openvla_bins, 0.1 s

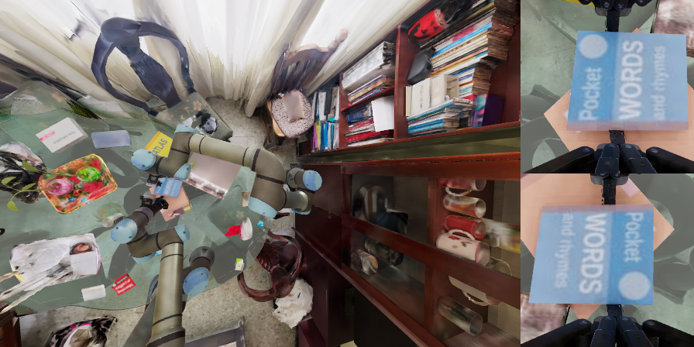R -526 10 854, -29 21 93, -93 -28 -23, 0. L -555 139 847, -16 -27 95, 94 26 23, 0. Camera 996, 23 4 -97

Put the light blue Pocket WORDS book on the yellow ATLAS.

128 127 128 128 128 128 1 128 127 128 128 128 128 1
